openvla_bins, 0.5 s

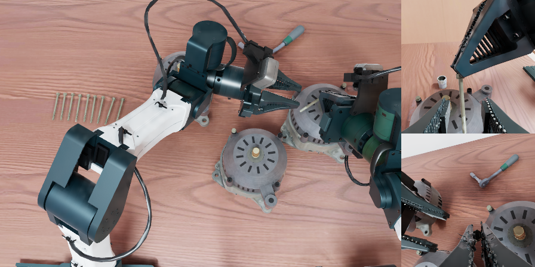R 221 -63 738, -32 -56 76, 93 -4 36, 8. L 166 -68 754, 97 22 0, -21 92 -32, 25. Camera 921, -7 -35 -93

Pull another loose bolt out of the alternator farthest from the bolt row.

130 117 135 127 116 137 9 127 131 125 125 139 121 67
